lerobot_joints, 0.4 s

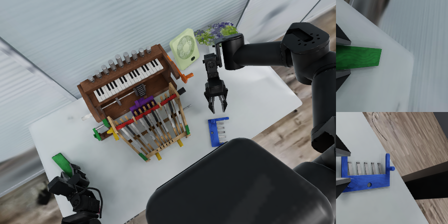R joints -71 -51 114 -72 -23 -42 89, 267 -293 93, -72 14 -68, 44 85 -28, 33. L joints 26 43 -14 -103 49 -1 35, 388 393 19, 83 26 -50, 30 -95 0, 38. Camera 163 28 848, 26 -16 -95, -52 -85 0
{"right_j1.pos": -71.1, "right_j2.pos": -51.1, "right_j3.pos": 113.9, "right_j4.pos": -71.5, "right_j5.pos": -23.4, "right_j6.pos": -41.9, "right_j7.pos": 89.5, "right_grip.pos": 31, "left_j1.pos": 25.6, "left_j2.pos": 42.5, "left_j3.pos": -14.1, "left_j4.pos": -102.9, "left_j5.pos": 49.1, "left_j6.pos": -0.7, "left_j7.pos": 34.6, "left_grip.pos": 35}

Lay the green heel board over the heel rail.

{"right_j1.pos": -71.1, "right_j2.pos": -51.1, "right_j3.pos": 113.9, "right_j4.pos": -71.5, "right_j5.pos": -23.4, "right_j6.pos": -41.9, "right_j7.pos": 89.5, "right_grip.pos": 32, "left_j1.pos": 33.1, "left_j2.pos": 51.0, "left_j3.pos": -8.7, "left_j4.pos": -117.1, "left_j5.pos": 54.3, "left_j6.pos": 3.3, "left_j7.pos": 37.7, "left_grip.pos": 0}
